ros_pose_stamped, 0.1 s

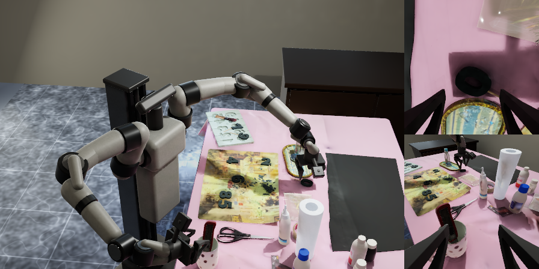R 421 -270 234, 18 95 -27, 98 -19 1, 57. L 476 413 41, 1 1 -100, -73 -68 -1, 63. Base. Camera 1005 -1073 1285, -48 67 -56, 81 58 0
right_pose: {position: {x: 0.4205, y: -0.2698, z: 0.2340}, orientation: {x: -0.611, y: -0.510, z: -0.469, w: 0.383}}
right_gripper: {position: 0.0574}
left_pose: {position: {x: 0.4762, y: 0.4126, z: 0.0406}, orientation: {x: -0.916, y: 0.401, z: -0.004, w: 0.005}}
left_gripper: {position: 0.0633}
base: {forward: 0.0000, left: 0.0000, turn_left: 0.000}

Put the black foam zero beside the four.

right_pose: {position: {x: 0.4206, y: -0.2699, z: 0.2340}, orientation: {x: -0.611, y: -0.510, z: -0.470, w: 0.382}}
right_gripper: {position: 0.0576}
left_pose: {position: {x: 0.4756, y: 0.4126, z: 0.0373}, orientation: {x: -0.916, y: 0.401, z: -0.003, w: 0.004}}
left_gripper: {position: 0.0645}
